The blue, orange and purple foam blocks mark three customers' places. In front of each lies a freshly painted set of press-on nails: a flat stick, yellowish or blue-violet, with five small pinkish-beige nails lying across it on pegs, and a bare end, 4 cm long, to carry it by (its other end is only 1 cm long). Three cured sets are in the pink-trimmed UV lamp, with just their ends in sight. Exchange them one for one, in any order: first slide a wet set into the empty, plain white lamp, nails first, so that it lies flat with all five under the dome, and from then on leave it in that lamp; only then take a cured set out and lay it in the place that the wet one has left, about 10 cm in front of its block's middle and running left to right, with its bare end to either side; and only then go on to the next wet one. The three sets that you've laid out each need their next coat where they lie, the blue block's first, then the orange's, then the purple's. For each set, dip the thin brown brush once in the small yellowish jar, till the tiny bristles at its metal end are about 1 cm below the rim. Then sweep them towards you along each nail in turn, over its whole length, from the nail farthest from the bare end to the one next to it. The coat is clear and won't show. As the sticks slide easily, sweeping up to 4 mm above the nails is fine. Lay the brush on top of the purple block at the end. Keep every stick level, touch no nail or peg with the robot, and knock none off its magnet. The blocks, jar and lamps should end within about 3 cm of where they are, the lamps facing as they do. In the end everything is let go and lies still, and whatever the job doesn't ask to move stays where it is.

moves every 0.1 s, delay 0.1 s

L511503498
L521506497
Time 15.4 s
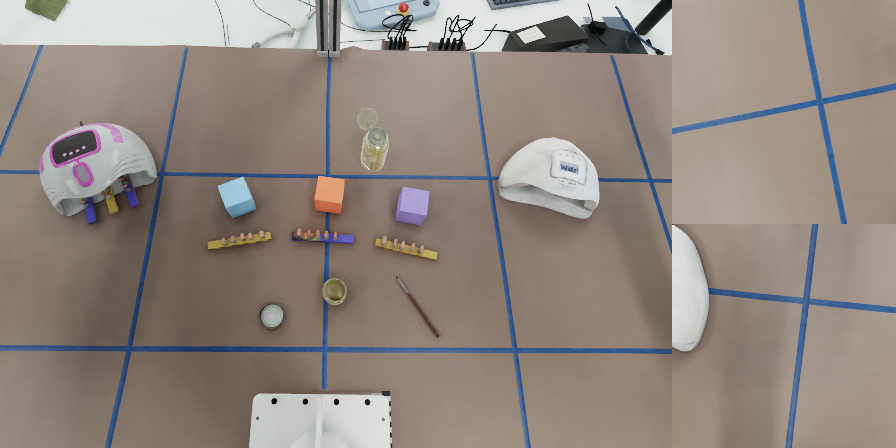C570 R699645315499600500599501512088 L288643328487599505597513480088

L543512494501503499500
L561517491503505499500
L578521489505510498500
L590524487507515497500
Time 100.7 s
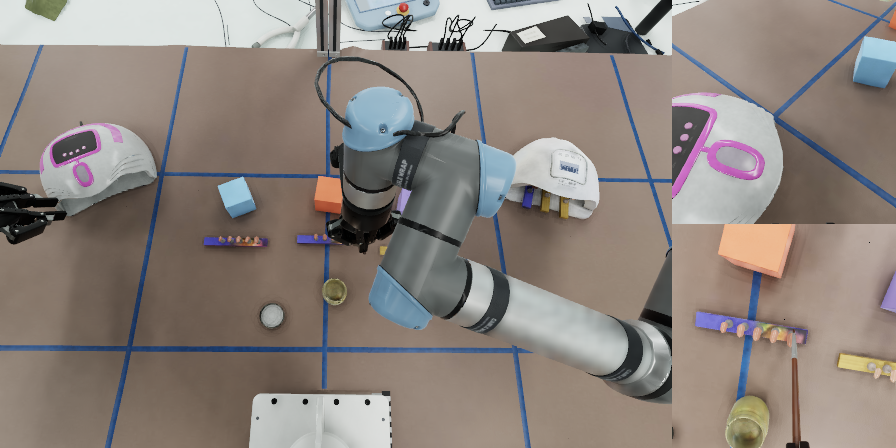C570 R517661296503598482599500516005 L369668317546580538563500423035

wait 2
R498504500
R497510500
R497508496
R498506492
R499502487
R500500485
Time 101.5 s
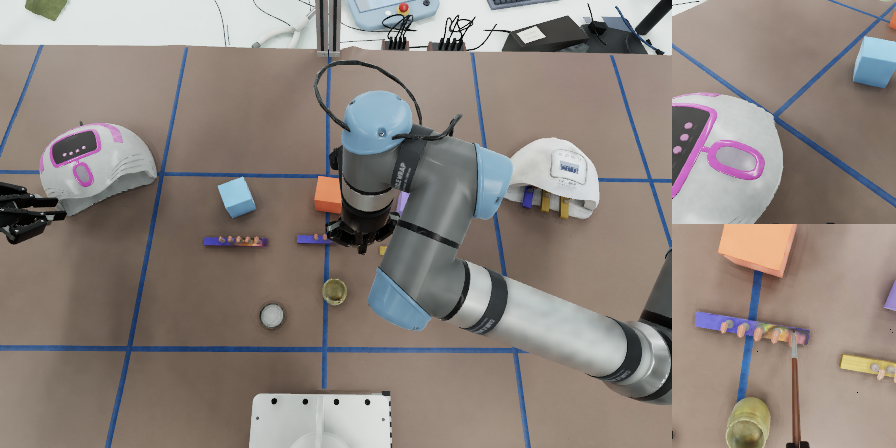C570 R517663295503598482599500516005 L369668317546580538563500423035

R500498483
R501498482
R501497483
R501496483
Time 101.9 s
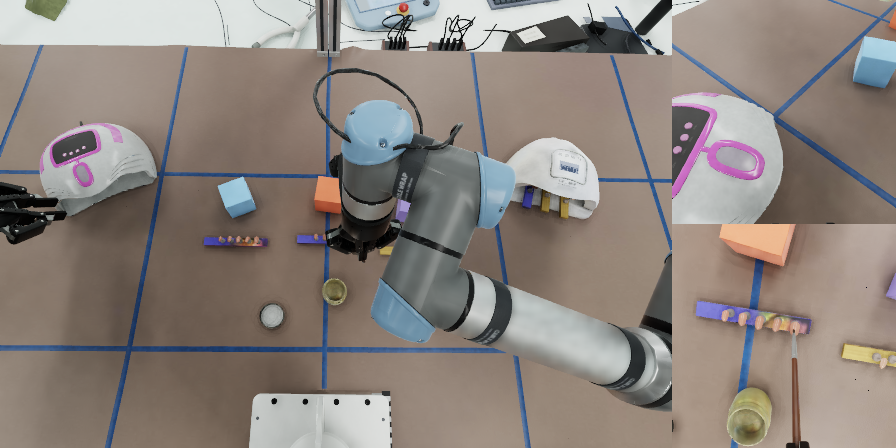C570 R517662291503598482599500516005 L369668317546580538563500423035

R488492502
R475489521
R478499526
R485510527
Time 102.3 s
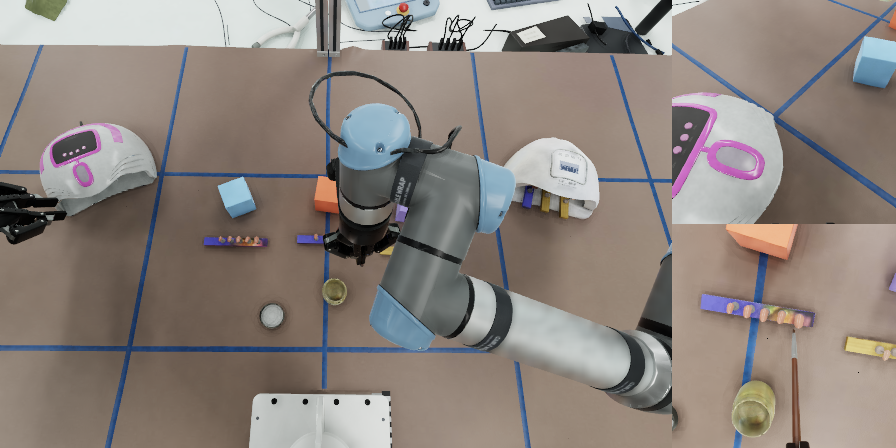C570 R514661292503598482599500516005 L369668317546580538563500423035

R492511514
R496508501
R497503492
R497499486
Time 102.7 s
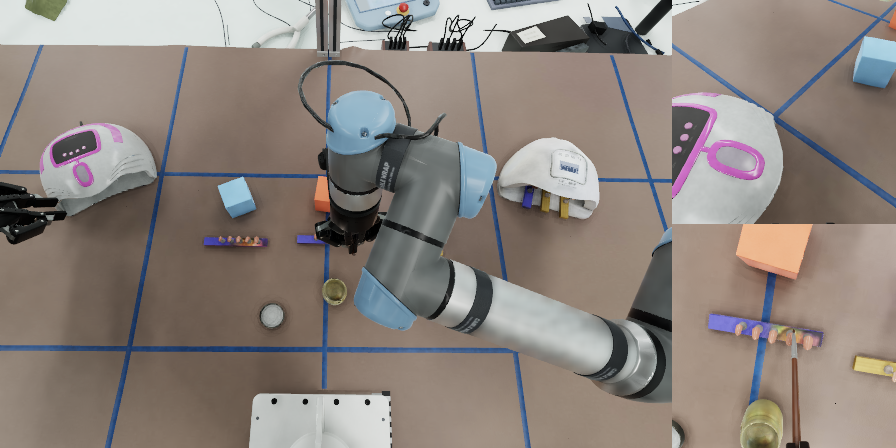C570 R512663296503598482599500516005 L369668317546580538563500423035

R498498482
R499498482
R499497482
R499496483
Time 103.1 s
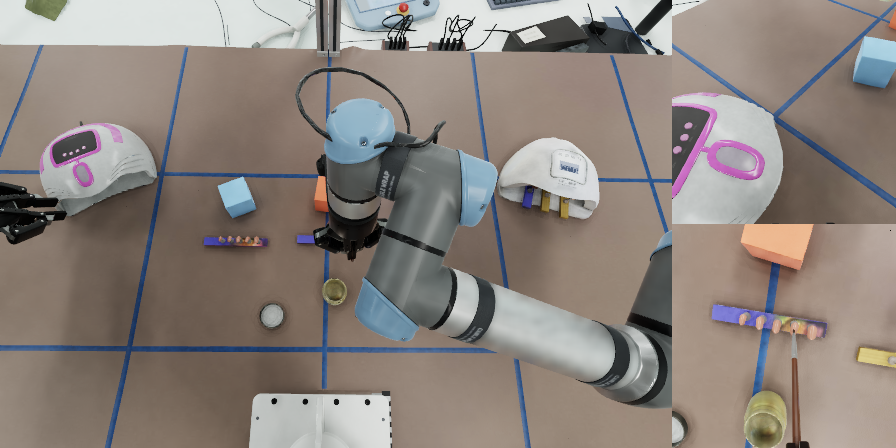C570 R512662292503598482599500516005 L369668317546580538563500423035

R487492501
R476489519
R479499525
R485510526
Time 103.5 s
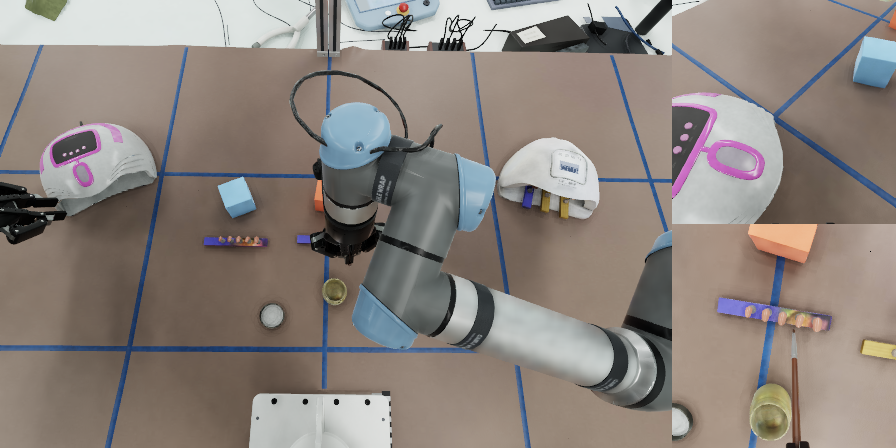C570 R509661292503598482599500516005 L369668317546580538563500423035

R492511513
R496508500
R498503491
R498499486
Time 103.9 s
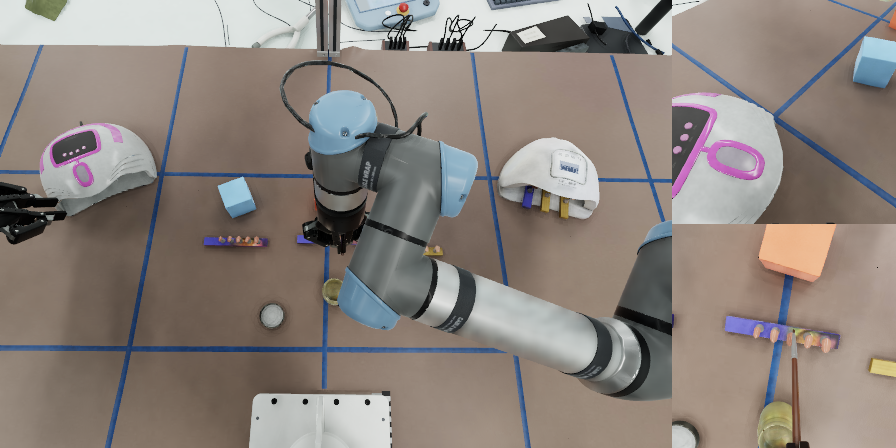C570 R507663295503598482599500516005 L369668317546580538563500423035

R499498483
R499498482
R499497482
R499496483
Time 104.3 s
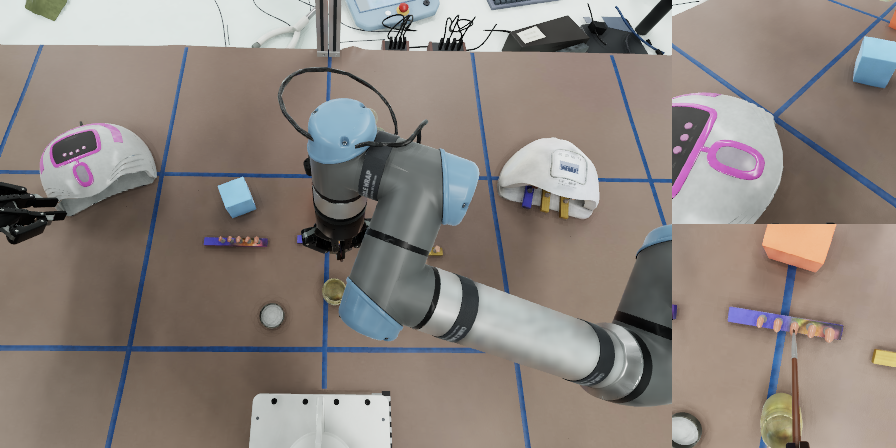C570 R507662292503598482599500516005 L369668317546580538563500423035

R488492502
R476489521
R479499526
R485510527
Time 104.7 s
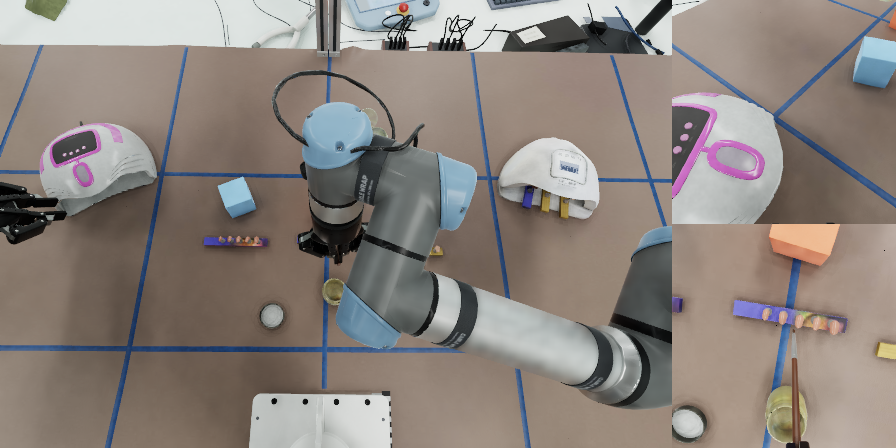C570 R504661292503598482599500516005 L369668317546580538563500423035

R492511513
R497508500
R498503491
R499499486
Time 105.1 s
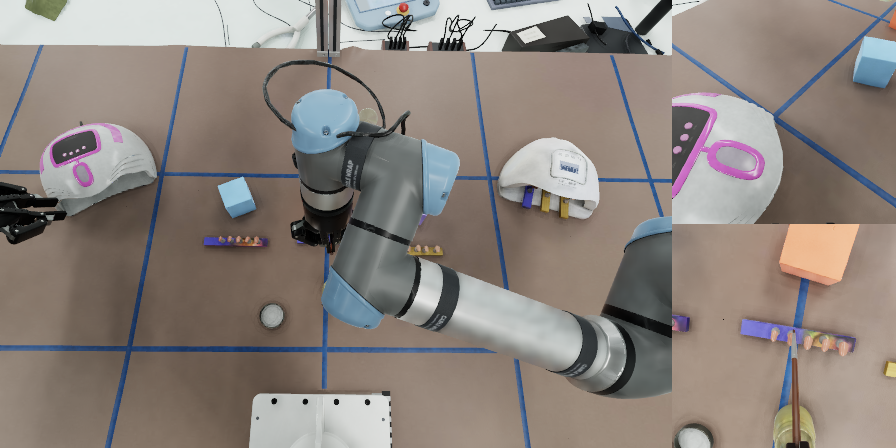C570 R502663296503598482599500516005 L369668317546580538563500423035

R500499483
R500498482
R500497482
R500496483
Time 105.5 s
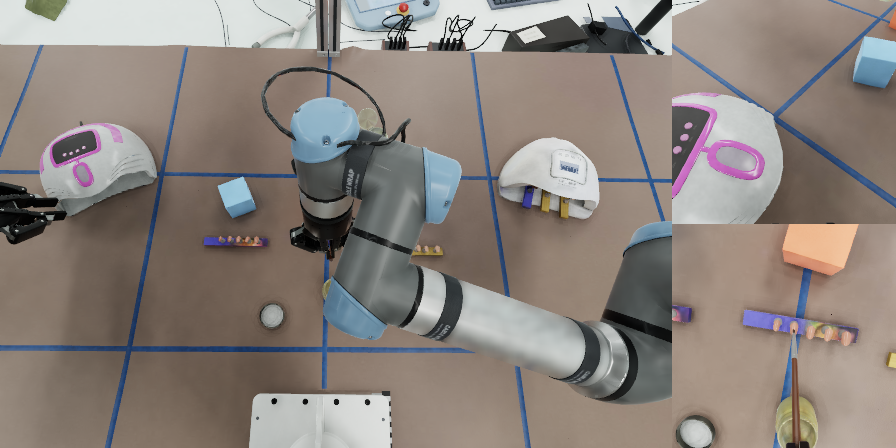C570 R502662292503598482599500516005 L369668317546580538563500423035

R488492502
R475489521
R478499526
R484510527
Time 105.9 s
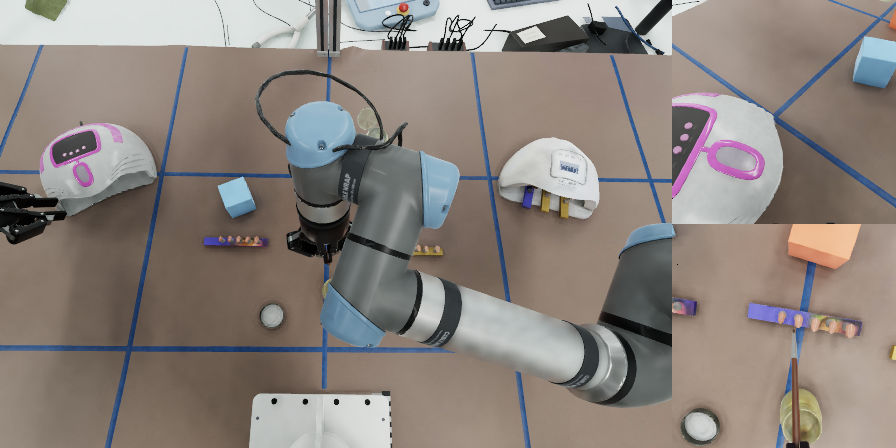C570 R499661293503598482599500516005 L369668317546580538563500423035

R491511513
R496508500
R498503491
R498499486
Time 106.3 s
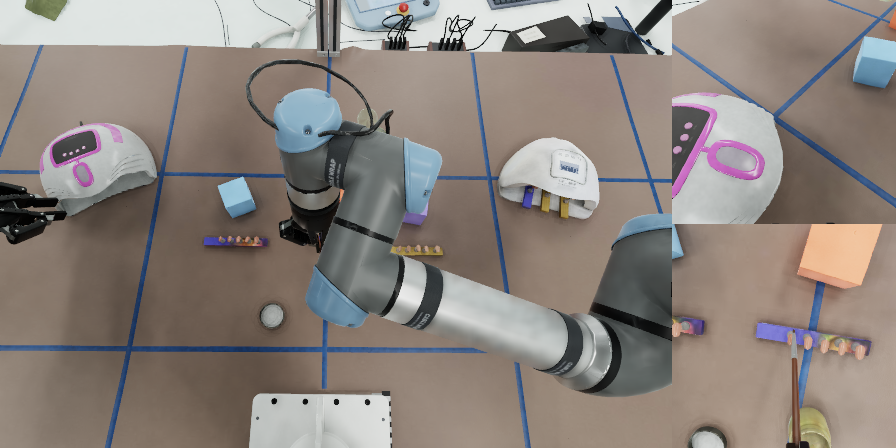C570 R497663296503598482599500516005 L369668317546580538563500423035

R499498482
R500498482
R500498482
R500499483
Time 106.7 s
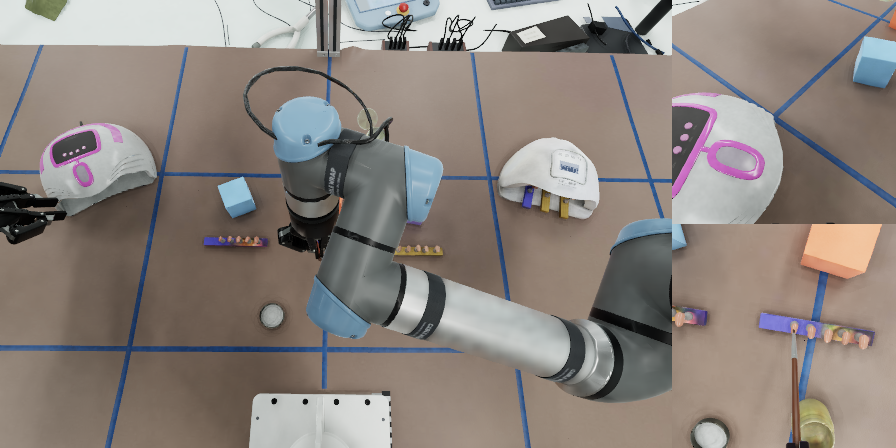C570 R497662292503598482599500516005 L369668317546580538563500423035

R500492487
R500486492
R500487495
R499490497
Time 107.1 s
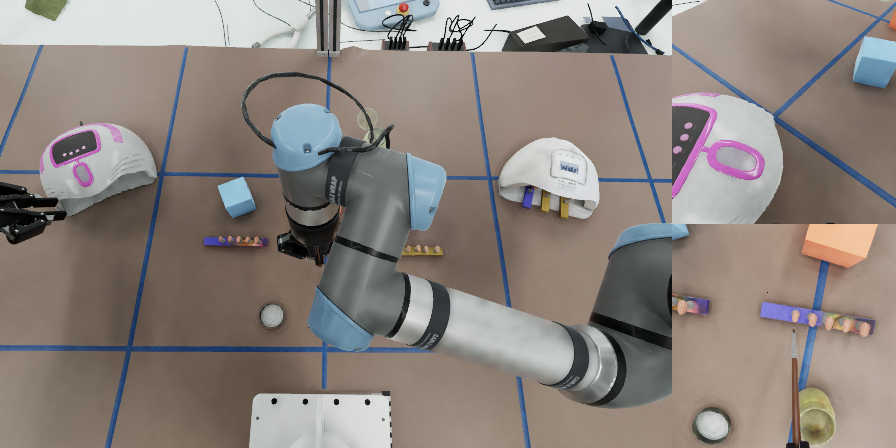C570 R497661289503598482599500516005 L369668317546580538563500423035

R498492499
R498495500
R498497500
R499498500
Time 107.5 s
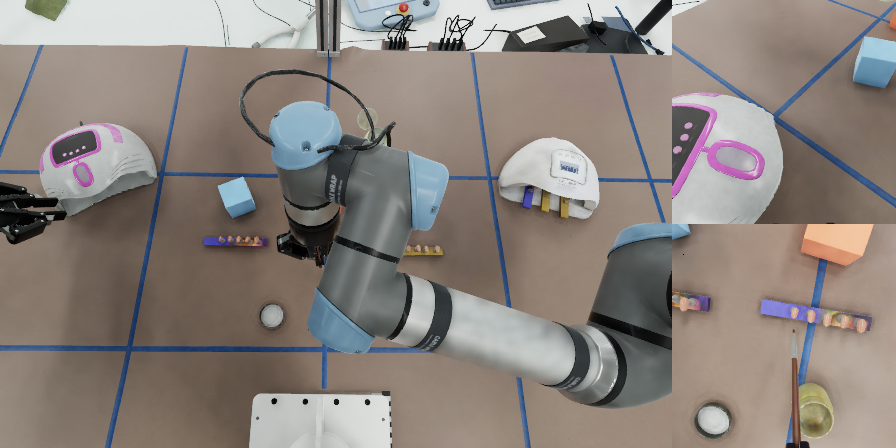C570 R497659289503598482599500516005 L369668317546580538563500423035

R499498500
hold
hold
hold
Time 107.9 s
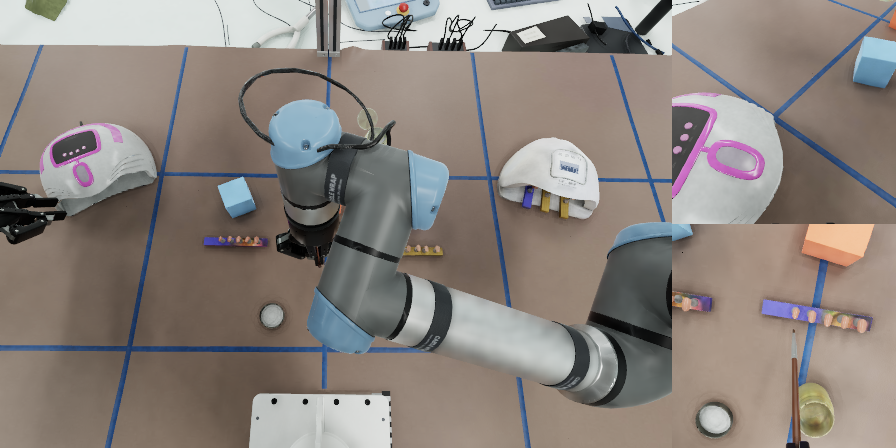C570 R497659289503598482599500516005 L369668317546580538563500423035

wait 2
R502491496
R504480492
R511474475
R518470459
R525477441
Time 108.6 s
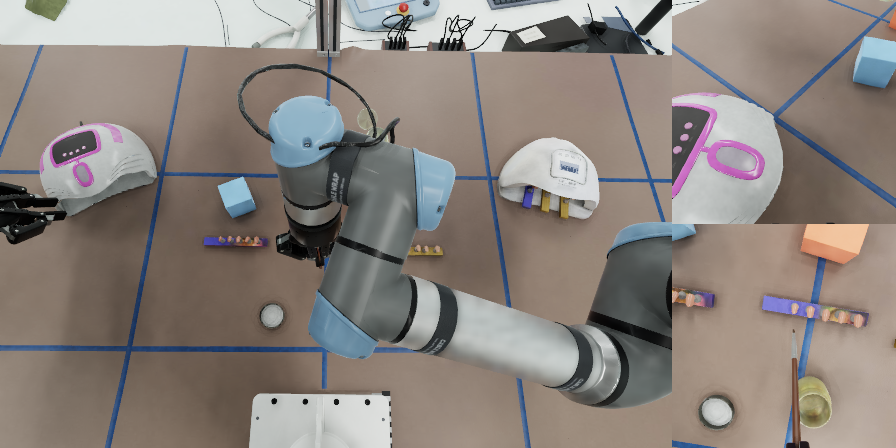C570 R498653286502598482599501516005 L369668317546580538563500423035

R532487427
R529500434
R525511445
R517524463
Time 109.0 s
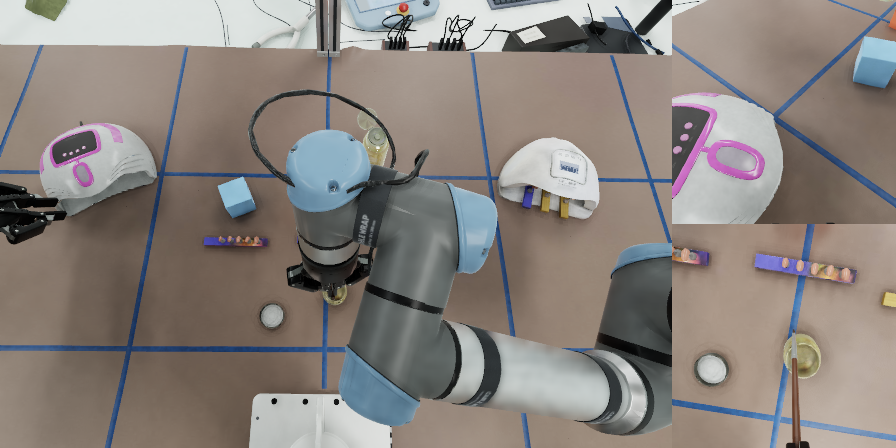C570 R504651270502598482599500516005 L369668317546580538563500423035

R511534478
R506536488
R504535493
R503527496
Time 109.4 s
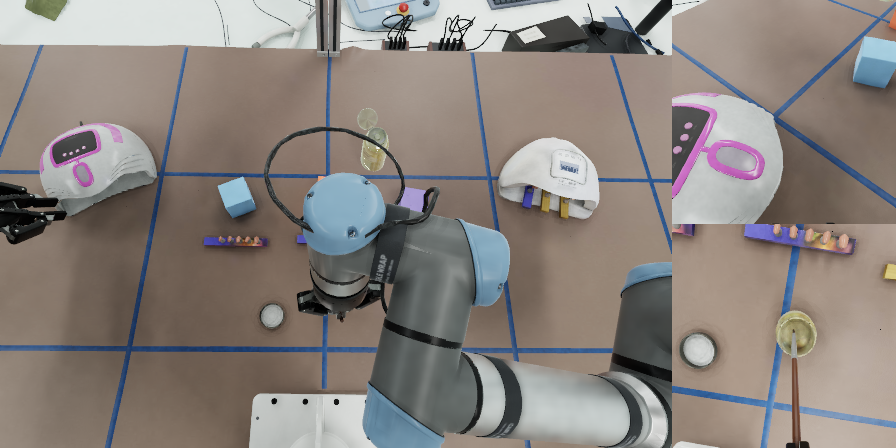C570 R507657265502598482599501516005 L369668317546580538563500423035

R502518498
R502511498
R501506499
R501494499
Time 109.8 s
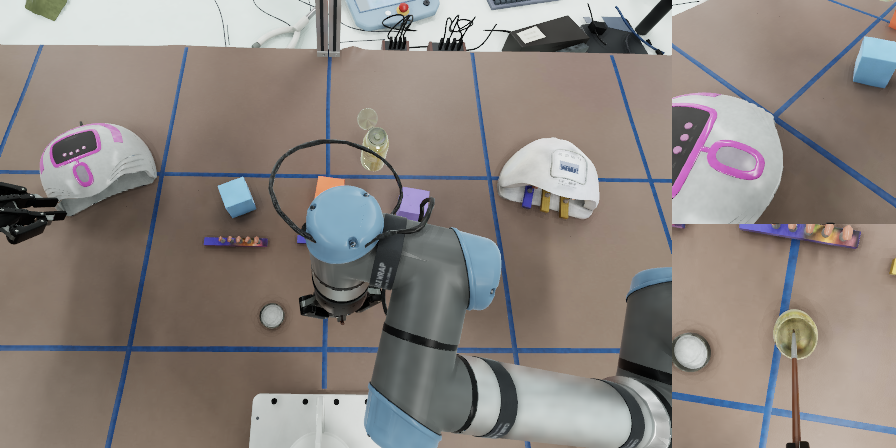C570 R507661265502598482599501516005 L369668317546580538563500423035

R501484499
R508475502
R514468506
R531471514
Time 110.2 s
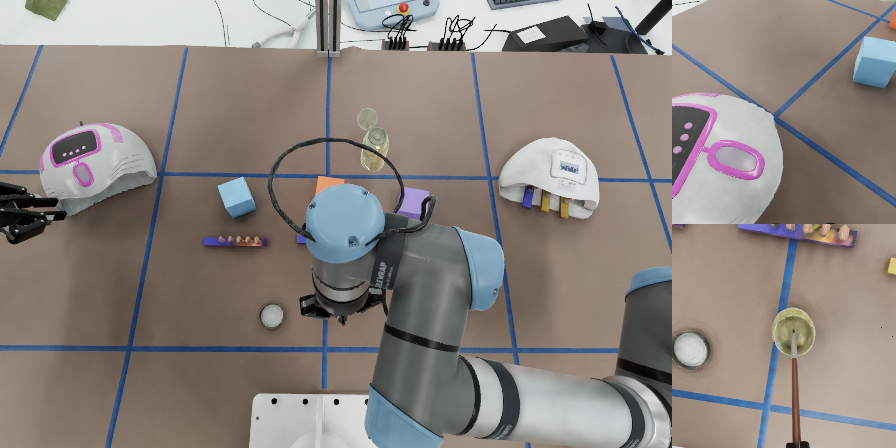C570 R508658265503598482599500516005 L369668317546580538563500423035

R546475520
R565483528
R579490534
R588496539
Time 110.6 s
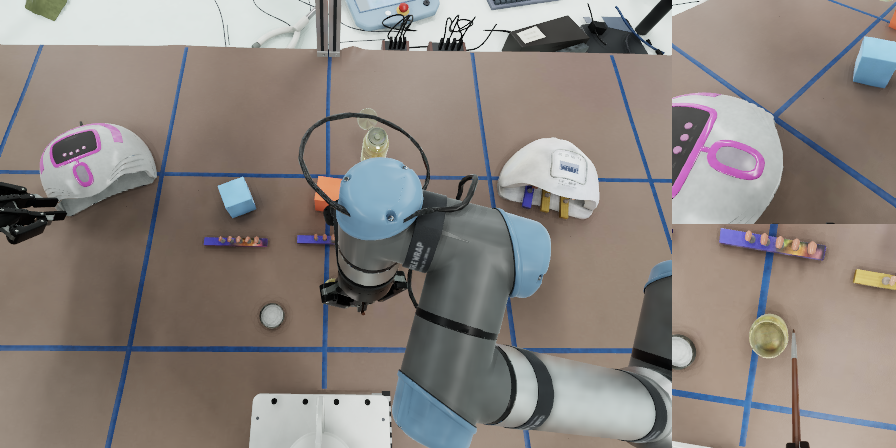C570 R519652270503598482599500516005 L369668317546580538563500423035

R594501541
R596506542
R596510542
R589515539
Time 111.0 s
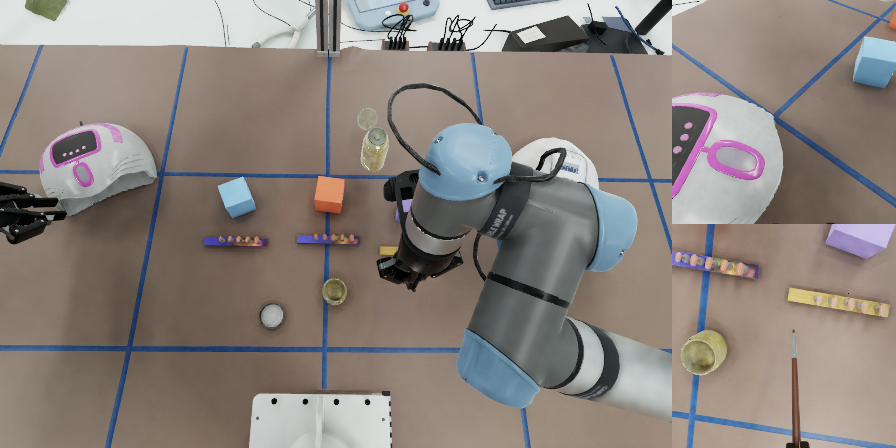C570 R542653280503598482599500516005 L369668317546580538563500423035

R581519535
R563523527
R547526520
R530521513
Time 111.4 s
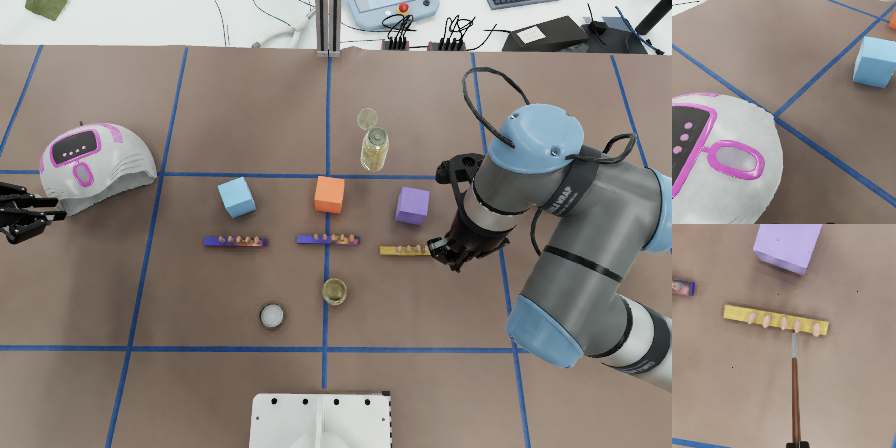C570 R560657288503598482599500517005 L369668317546580538563500423035

R518515507
R510509504
R505505502
R503503501
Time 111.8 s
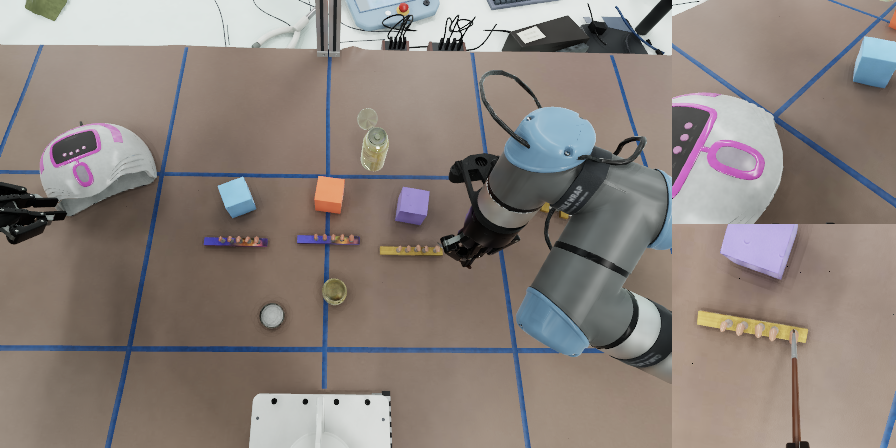C570 R564661289503598482599500516005 L369668317546580538563500423035

R502501501
hold
hold
hold
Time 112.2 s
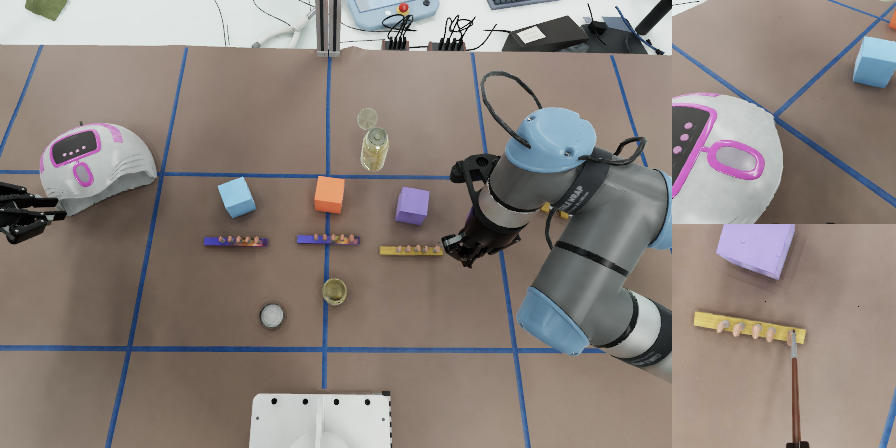C570 R564661290503598482599500516005 L369668317546580538563500423035

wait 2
R499505500
R498510501
R498508497
R498505493
R498502488
R499499485
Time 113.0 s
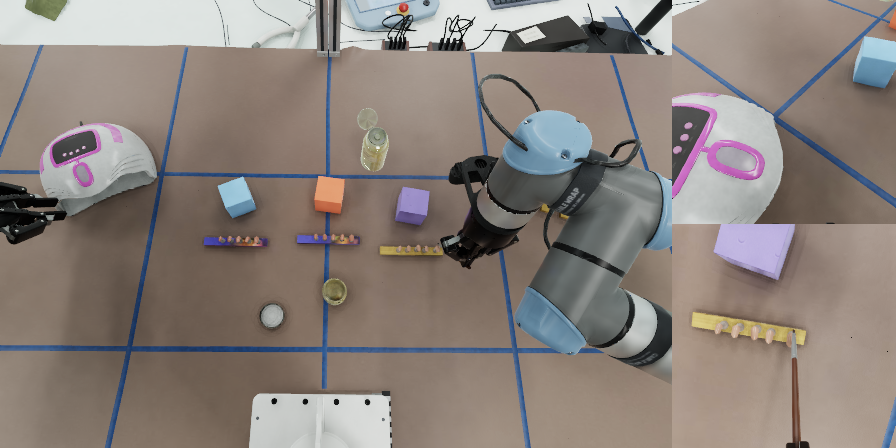C570 R564663289503598482599500516005 L369668317546580538563500423035

R498497483
R499497482
R499496483
R499495483
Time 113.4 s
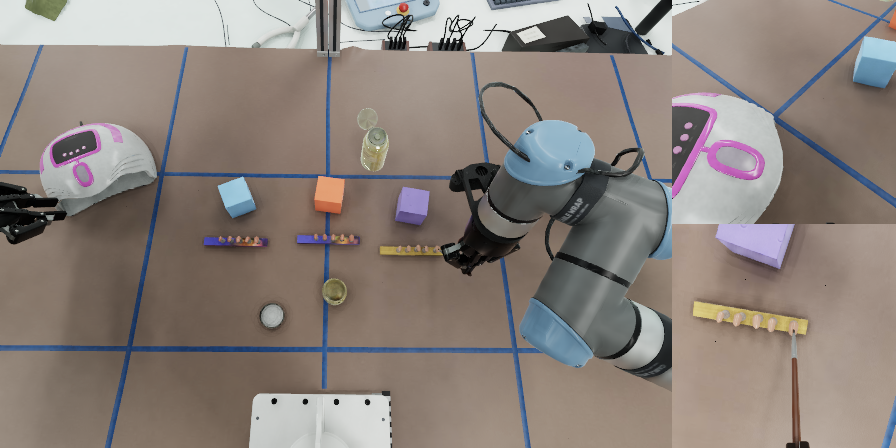C570 R564662285503598482599500516005 L369668317546580538563500423035

R484491502
R470488520
R473498525
R481510526
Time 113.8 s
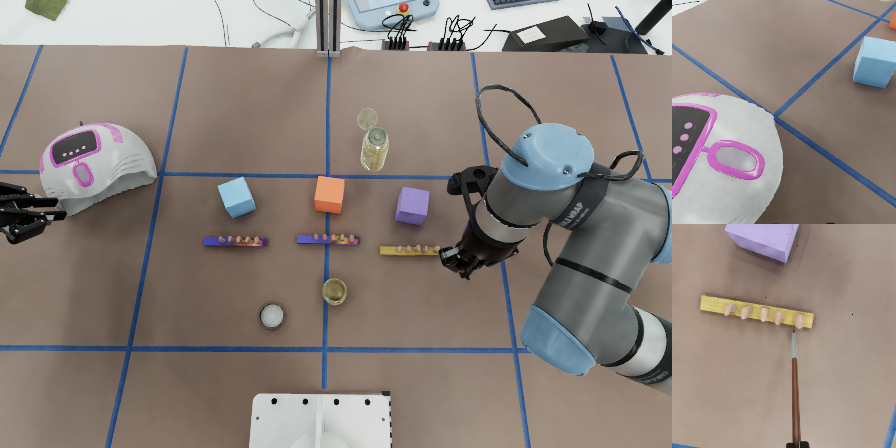C570 R560661286503598482599500516005 L369668317546580538563500423035

R489511513
R495508500
R497503491
R498499485
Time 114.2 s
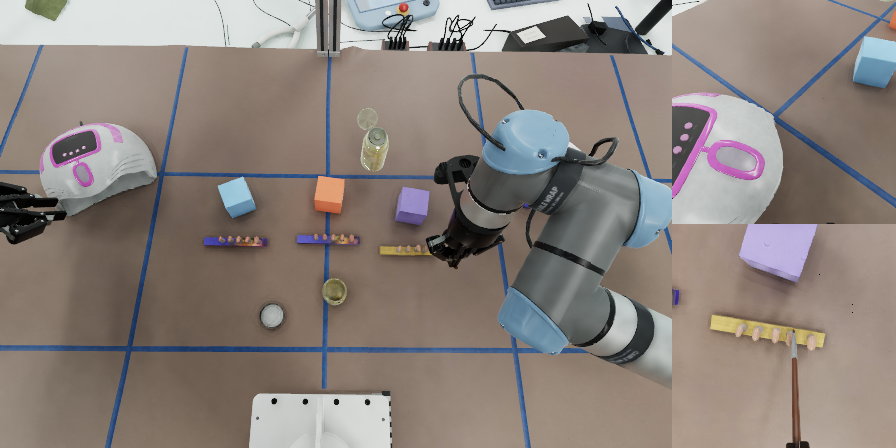C570 R558663289503598482599500516005 L369668317546580538563500423035

R499498483
R499497482
R500496483
R500495483
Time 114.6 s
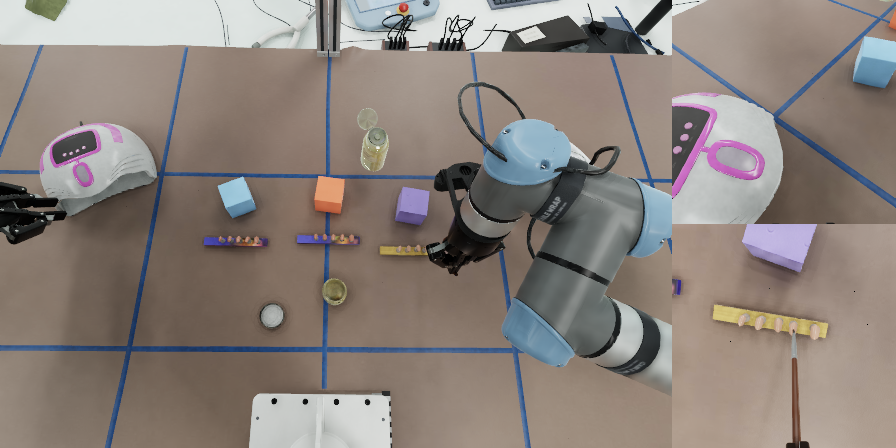C570 R558662285503598482599500516005 L369668317546580538563500423035

R488492502
R477488521
R479499526
R485510527
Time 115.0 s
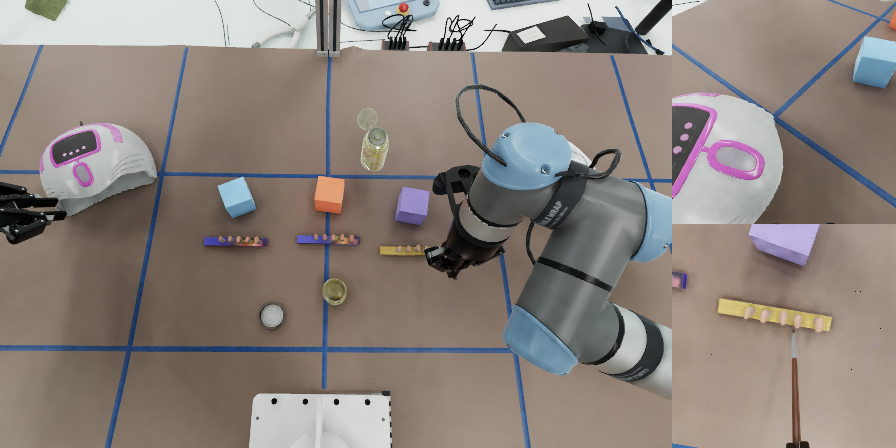C570 R555661286503598482599500516005 L369668317546580538563500423035

R492511513
R497508500
R499503491
R500499486
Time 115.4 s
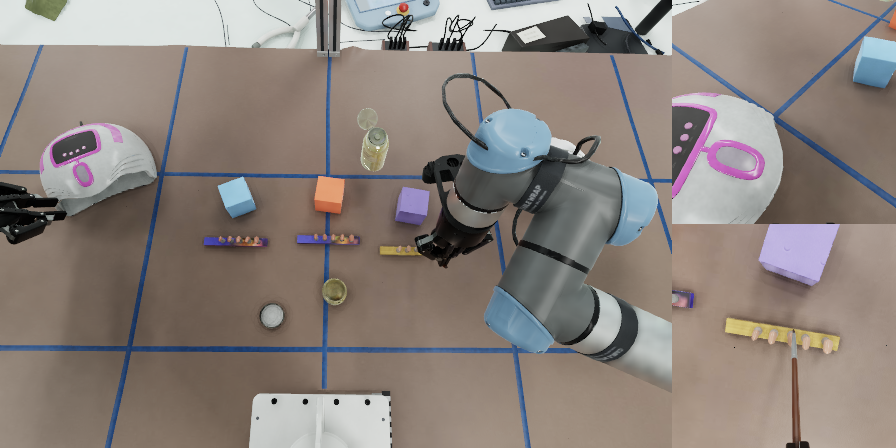C570 R554663290503598482599500516005 L369668317546580538563500423035

R500498483
R500497482
R500496483
R500495483
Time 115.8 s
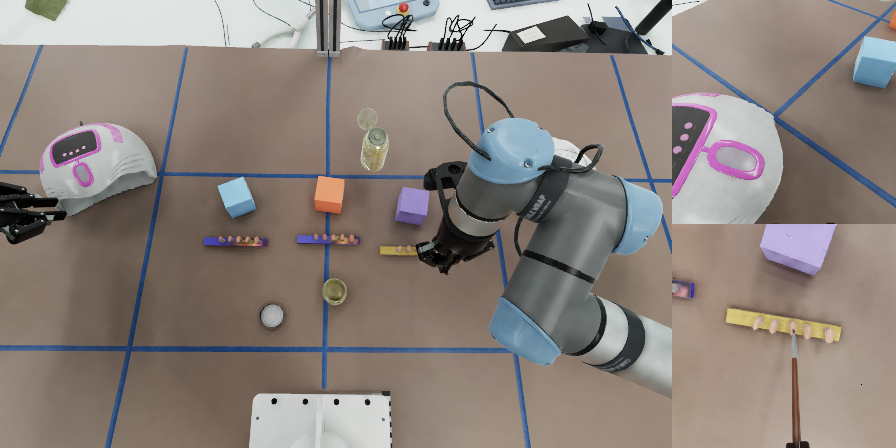C570 R554662286503598482599500516005 L369668317546580538563500423035

R486491501
R473488518
R476499524
R483510525
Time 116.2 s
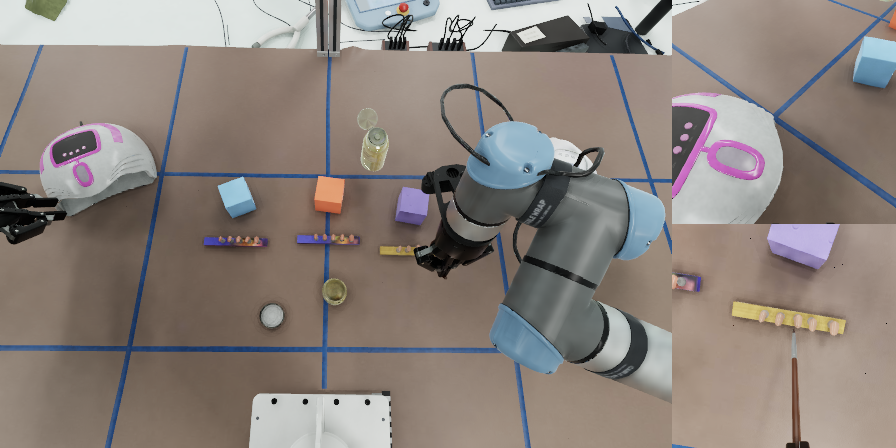C570 R550661286503598482599500516005 L369668317546580538563500423035

R491511512
R495508500
R497503491
R497499485
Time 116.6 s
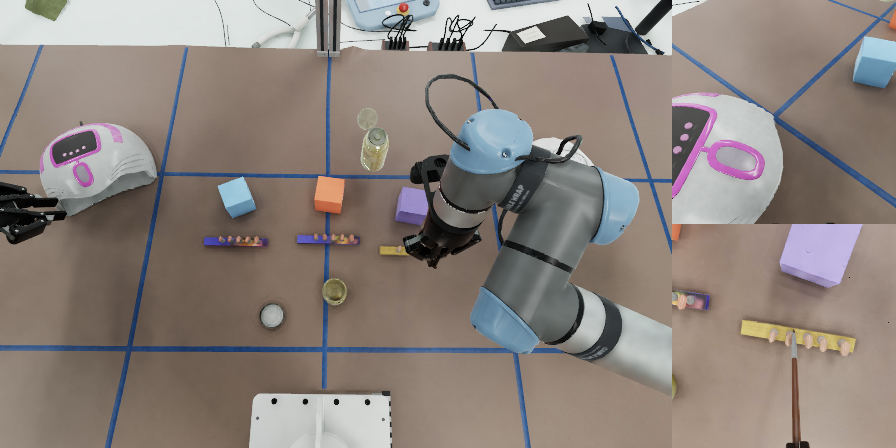C570 R548663289503598482599500516005 L369668317546580538563500423035

R498498482
R498497482
R499496482
R499495483
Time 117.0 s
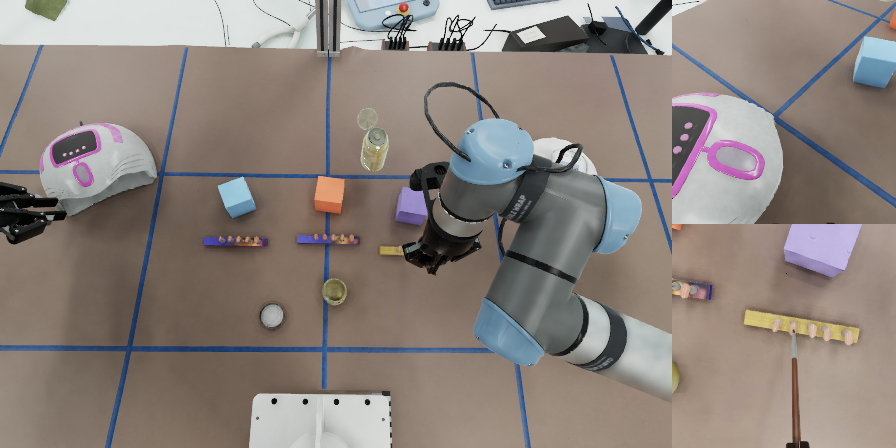C570 R548662285503598482599500516005 L369668317546580538563500423035

R488491501
R478488520
R481499525
R487510526
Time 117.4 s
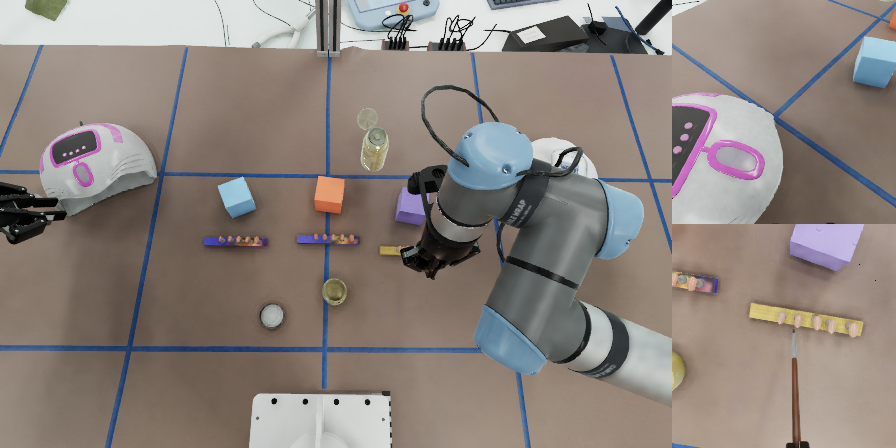C570 R545660286503598482599500516005 L369668317546580538563500423035

R493511513
R496508500
R496503491
R496499486
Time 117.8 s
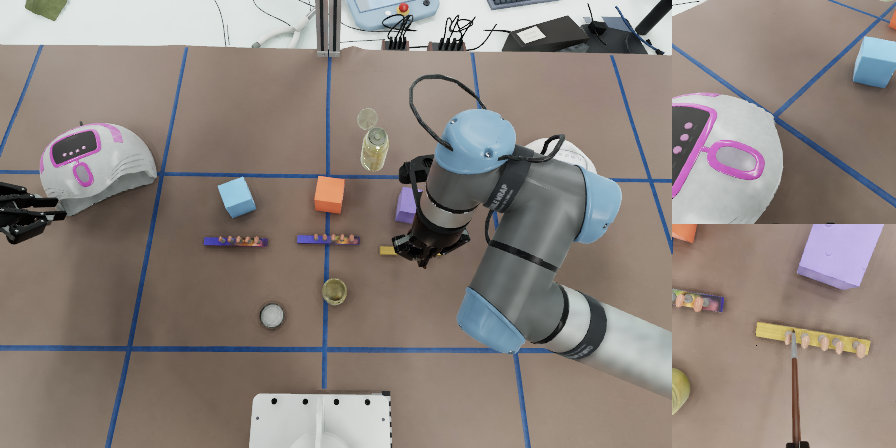C570 R544663289503598482599500516005 L369668317546580538563500423035

R496498483
R496497482
R497498482
R497498483
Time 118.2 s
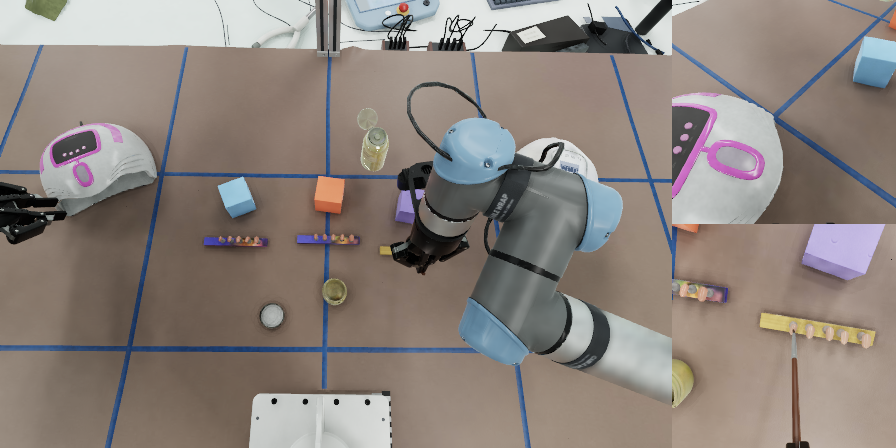C570 R543662286503598482599500516005 L369668317546580538563500423035

R498491487
R498485492
R499486495
R499489497
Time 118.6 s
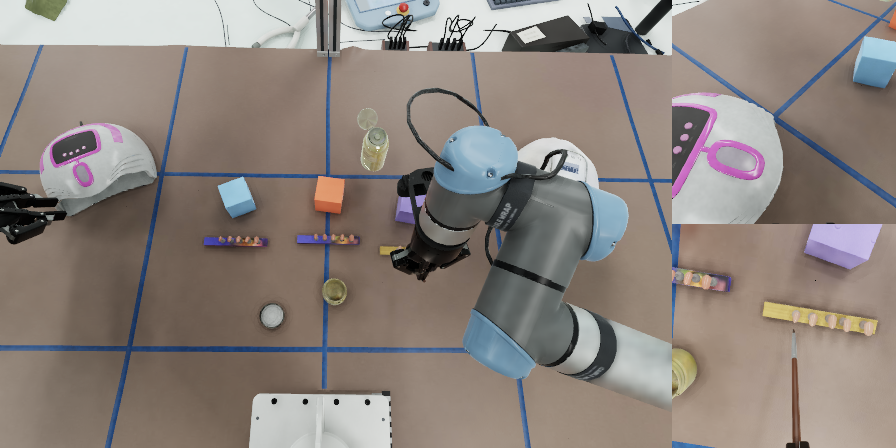C570 R543660283503598482599500516005 L369668317546580538563500423035

R498492499
R498495500
R498497500
R498498500
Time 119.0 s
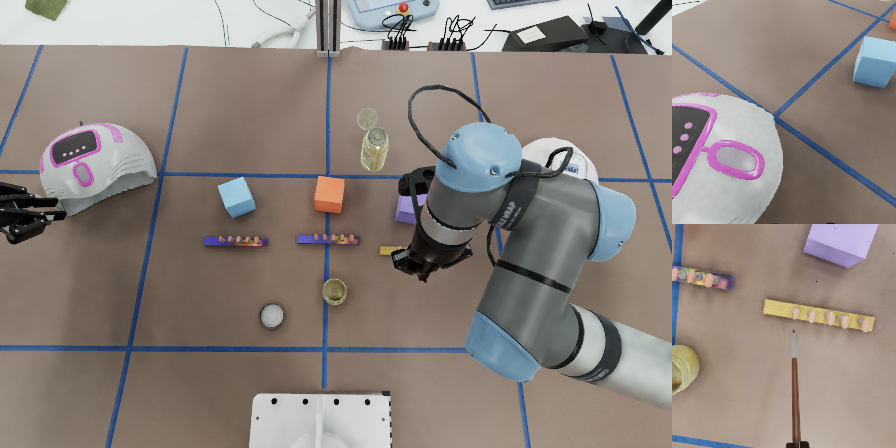C570 R543659283503598482599500516005 L369668317546580538563500423035

hold
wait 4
R501493502503501500495
R502485505507501501495
R504489514514501502495
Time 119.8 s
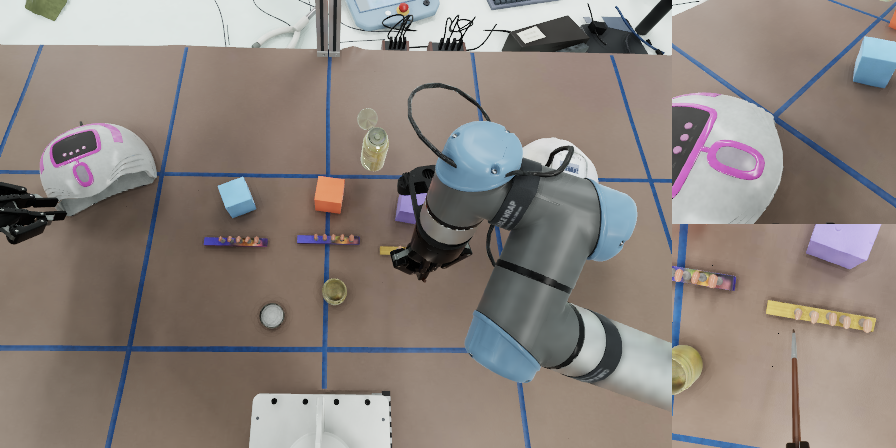C570 R542657283502599484599500516005 L369668317546580538563500423035

R507496522519500503495
R509508535531500505495
R511516545541500507495
R513522553550500508495
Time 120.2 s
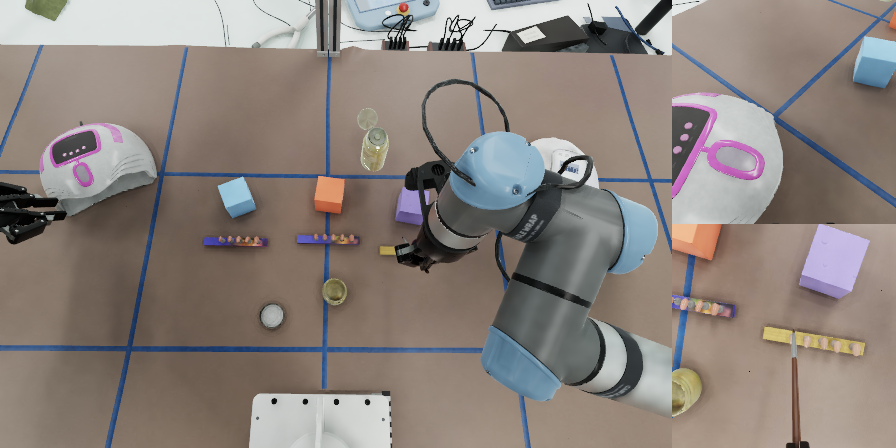C570 R544657289500600503599500516005 L369668317546580538563500423035

R513524557556500510495
R514525560557500510495
R515525561555500511495
R515531554544501508495
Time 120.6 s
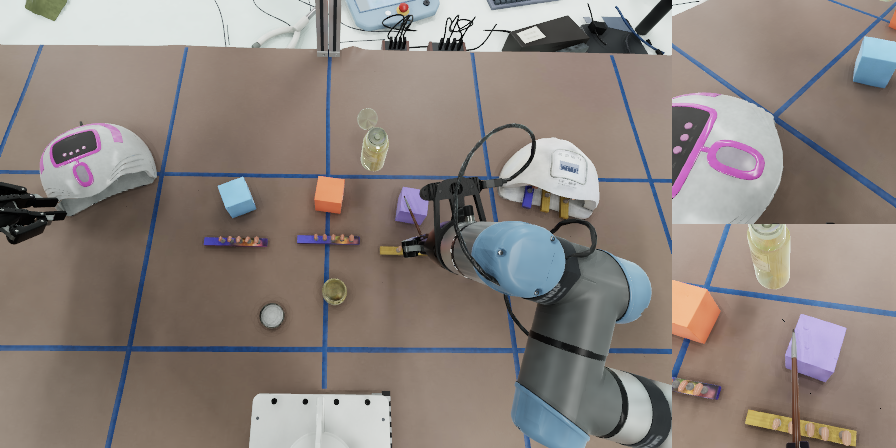C570 R547664304493588547599499517005 L369668317546580538563500423035

R514536546532501506495
R512540532520501504495
R509543520511501502495
R506539511506500501495
